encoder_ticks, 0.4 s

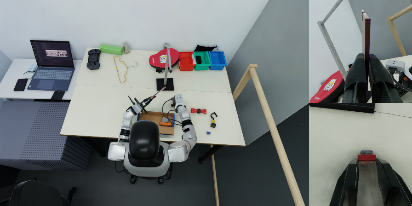R joints -35 -31 23 29 39 32 3, 429 -176 16, 79 18 -58, 23 -97 1, 22. L joints -18 3 -5 4 -2 -23 -44, 334 -4 209, 51 -77 39, -68 -63 -38, 4. Camera -186 -34 1072, 49 1 -87, 3 -100 1
1645,1696,2306,2378,2488,2409,2084,22,1844,2086,1996,2091,2025,1791,1547,4

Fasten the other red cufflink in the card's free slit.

1634,1567,2218,2197,2638,2606,2114,10,1844,2086,1996,2091,2025,1791,1547,0
